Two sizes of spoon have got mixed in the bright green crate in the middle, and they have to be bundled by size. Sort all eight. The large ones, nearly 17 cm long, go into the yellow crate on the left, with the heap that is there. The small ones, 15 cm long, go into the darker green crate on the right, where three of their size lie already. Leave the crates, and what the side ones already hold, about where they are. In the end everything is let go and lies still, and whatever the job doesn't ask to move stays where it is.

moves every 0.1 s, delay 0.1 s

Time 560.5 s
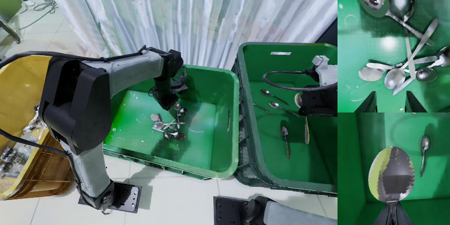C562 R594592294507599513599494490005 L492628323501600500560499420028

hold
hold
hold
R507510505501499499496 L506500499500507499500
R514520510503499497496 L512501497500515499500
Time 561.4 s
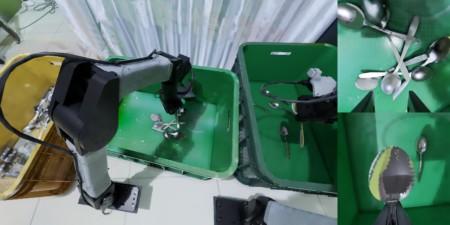C562 R600607294508599512599494488005 L499631319500600498535498406033

R538590507496496500496 L542539501506526495500
R536589506495496501496 L525549507505514496500
R531582502495496502496 L509545508503506497500
R525576499494496504496 L501539505502502498500
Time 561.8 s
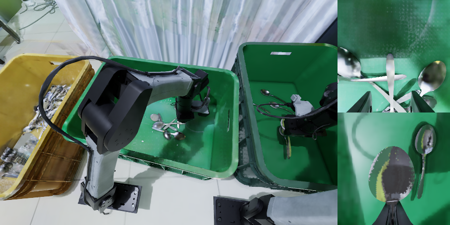C562 R611636293503600503599497487005 L511643316500600499507499400037

R518558497495497503496 L501527505
R512544497496497503496 L501518505502500498500
R509527500498497502496 L502513506502500498500
R507518502499497501496 L501513505
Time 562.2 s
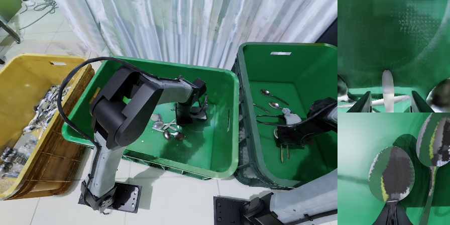C562 R615655290498600496599501488005 L510652315500600499505499400037

R505511502 L500513504
R502508501 L500513503
R501506500498498502496 L498512501
R500506500498498502496 L498511501500499499500
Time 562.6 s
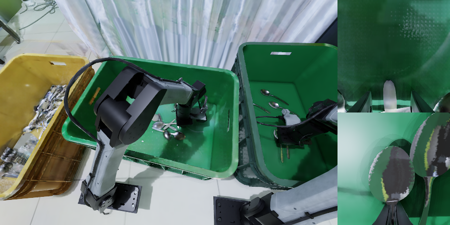C562 R617657291499600497599500488005 L510656316500600499505499400037

R500506499498498502496 L498508501
R498506498498498502496 L498507501
R498506498497498502496 L498507501
R498506498497499502496 L498507501
R498506498498499502496 L498507501
R498506498497499502496 L498507501
R498506498497498502496 L498507501
R498506498498498502496 L498507501
R498506498497499502496 L498507501
R498507498497499502496 L498507501
R498506498497499502496 L498507501
R498506498497498502496 L498507501
R498506498498498502496 L498507502
R498506498498498502496 L498507501
R498506498497499502496 L498507501
R498506497497499502496 L498507501
R498506498497499502496 L498507501
R498506498497498502496 L498507501
R498506498498498502496 L498507501
R498506497497499502496 L498507501
R498506498497499502496 L498507501
R498506498497499502496 L498507501
R498506497497498502496 L498507501
R498506497497498502496 L498507501
R498507497497499502496 L498507501
R498506497497499502496 L498504501
R498506497497499502496 L498501501
R498506497497498502514 L498501501500499499463
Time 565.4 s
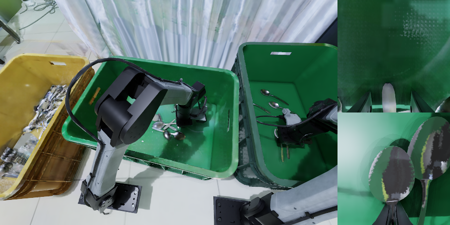C562 R618657292500600498599500488005 L510656315500600499505499400037

R498506497497498502513 L498501501500499499463
R498506497497499502510 L498502501500499499484
R498506497497499502500 L499502501500499499490
R498506497497499502500 L499501501500499499490
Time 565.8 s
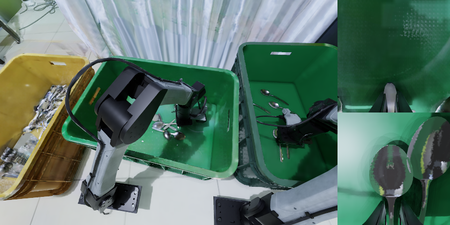C562 R618657292500600498599500488017 L510656316500600499505499400010

R498507497497499502500 L499501501500499499490
R493496493495498504500 L495491497498499501490
R489485488494499506500 L492481494497499502490
R482457488494499506500 L485455492497496502490
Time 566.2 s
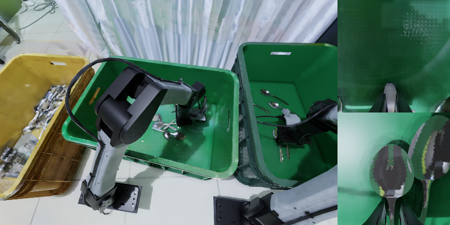C562 R617657291498600496599501488017 L510656315500600499505499400010

R476432489495499504500 L480428493499493500490
R470410498500498500505 L474404498504488496490
R463404504502496498505 L468394499507484493490
R451410506503495498507 L457401494507481493490
